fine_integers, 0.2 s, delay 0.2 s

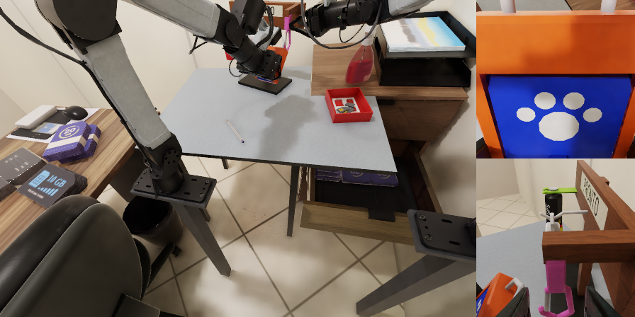R 460 63 232, 40 89 -22, 91 -41 0, 39. L 377 136 127, 65 -26 -71, -39 -92 -2, 70. Camera -241 4 438, 62 29 -73, 28 -95 -14
45996,6347,23159,-17029,-11051,-13627,3856,37749,13594,12712,27322,-5583,11243,7000

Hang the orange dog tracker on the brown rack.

46096,6533,23027,-17073,-11047,-13631,3798,37589,13405,11709,27514,-5636,10815,2868
